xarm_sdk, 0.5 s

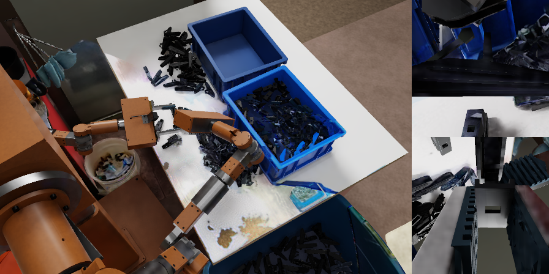R 440 57 133, -4 87 -48, -81 25 53, 13. L 410 76 99, 90 -40 -16, -43 -87 -25, 76. Camera 113 -465 988, 32 40 -86, 78 -63 0
right.set_servo_cartesian([439.7, 56.8, 132.5, 132.5, 44.3, -144.7])
right.set_gripper_position(126)
left.set_servo_cartesian([410.4, 76.3, 99.3, -122.4, -72.5, -82.5])
left.set_gripper_position(730)

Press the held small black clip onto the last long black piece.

right.set_servo_cartesian([436.9, 61.2, 126.4, 132.9, 44.0, -144.1])
right.set_gripper_position(61)
left.set_servo_cartesian([410.4, 76.2, 99.2, -122.3, -72.5, -82.7])
left.set_gripper_position(578)
